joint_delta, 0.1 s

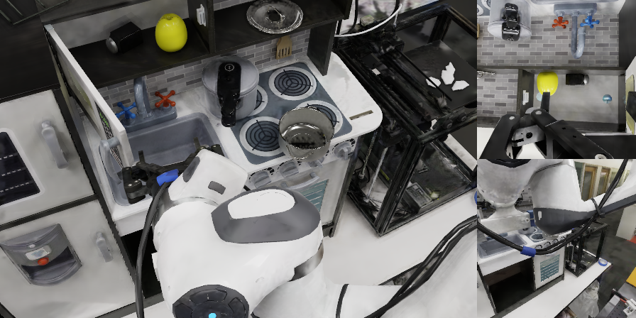R joints 32 -6 19 -110 -68 123 88, 529 402 798, 90 -14 -40, 14 99 -3, 79. Camera 58 501 1399, 55 -25 -80, -41 -91 0

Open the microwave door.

R510534516535496460527499
